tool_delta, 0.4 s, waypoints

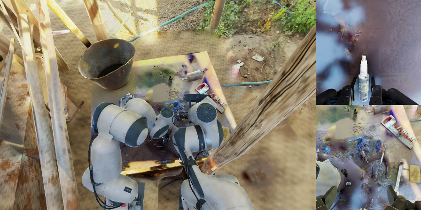R 171 887 492, 3 89 46, 100 -1 -5, 89. L 44 1256 526, 0 100 0, 20 0 98, 27. Camera 1273, -1 84 54, 100 1 0

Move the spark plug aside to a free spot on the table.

L502497483500500500473
